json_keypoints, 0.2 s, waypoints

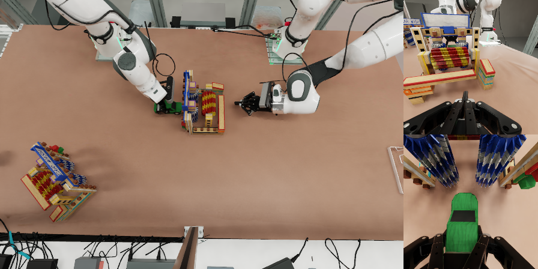R 391 -155 52, 1 26 -97, 100 -1 1, 57. L 377 200 73, -24 -88 -42, -97 26 1, 0. Camera 839 24 935, -32 0 -95, -1 100 0
{"right": {"points": [389.8, -186.0, 167.5, 353.1, -154.7, 51.1, 429.9, -155.4, 52.1]}, "left": {"points": [405.2, 305.3, 123.6, 367.2, 202.8, 73.1, 386.6, 197.6, 73.0]}}

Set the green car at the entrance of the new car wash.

{"right": {"points": [395.7, -183.0, 147.8, 377.2, -152.1, 31.9, 413.9, -152.1, 31.8]}, "left": {"points": [405.1, 304.4, 123.3, 366.5, 202.3, 72.3, 386.1, 197.0, 72.2]}}
